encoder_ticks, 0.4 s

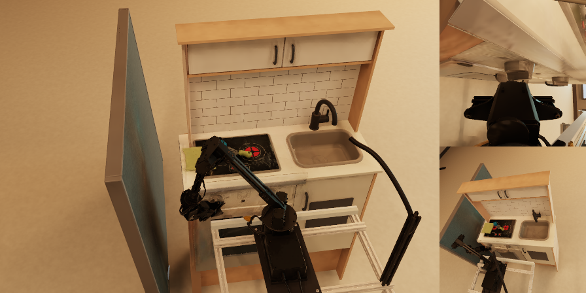R joints 72 41 33 129 -60 -80, 161 153 -15, 50 -62 -61, 7 -67 74, 0. Camera -755 241 1094, 74 -7 -67, -10 -99 0
2867,2518,2429,3519,1364,1138,0

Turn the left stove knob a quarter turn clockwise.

2886,2496,2442,3528,1357,1162,51
